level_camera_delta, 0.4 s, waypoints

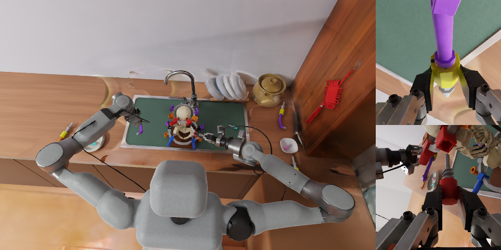R 47 982 585, -84 30 45, 44 87 24, 20. L -305 1069 749, -5 90 42, -80 22 -56, 27. Camera 1227, 0 84 55, 100 0 0

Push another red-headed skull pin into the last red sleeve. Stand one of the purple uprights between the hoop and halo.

R499497504501501500489 L502499501500500500489
